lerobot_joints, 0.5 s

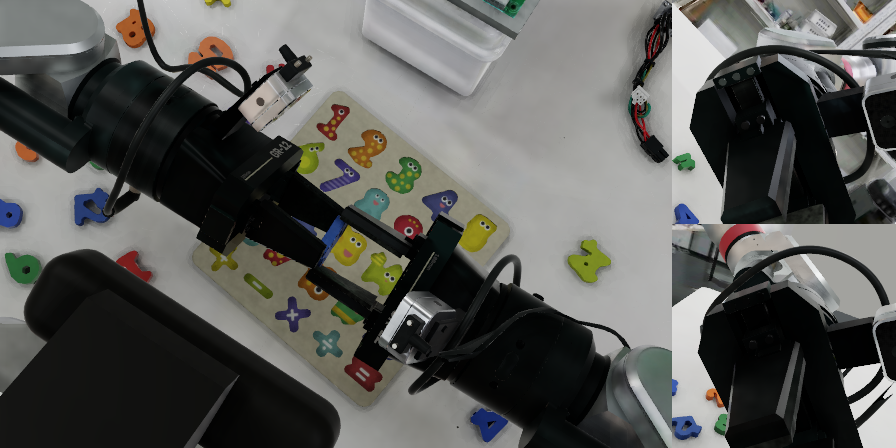R joints -34 -54 53 -101 20 -42 -57, 233 3 190, -1 100 0, 94 1 35, 40. L joints -25 51 -41 -100 -29 -49 -18, 231 24 191, 1 -100 0, -65 0 76, 44. Camera 148 -45 826, 15 10 -98, 54 -84 0
{"right_j1.pos": -33.8, "right_j2.pos": -53.6, "right_j3.pos": 53.2, "right_j4.pos": -100.9, "right_j5.pos": 20.3, "right_j6.pos": -42.3, "right_j7.pos": -57.1, "right_grip.pos": 46, "left_j1.pos": -25.4, "left_j2.pos": 50.8, "left_j3.pos": -41.2, "left_j4.pos": -99.8, "left_j5.pos": -28.9, "left_j6.pos": -48.9, "left_j7.pos": -18.4, "left_grip.pos": 51}

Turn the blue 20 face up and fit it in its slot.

{"right_j1.pos": -33.8, "right_j2.pos": -53.5, "right_j3.pos": 53.2, "right_j4.pos": -100.9, "right_j5.pos": 20.2, "right_j6.pos": -42.3, "right_j7.pos": -57.1, "right_grip.pos": 61, "left_j1.pos": -25.4, "left_j2.pos": 50.9, "left_j3.pos": -41.2, "left_j4.pos": -99.8, "left_j5.pos": -28.9, "left_j6.pos": -48.8, "left_j7.pos": -18.4, "left_grip.pos": 37}
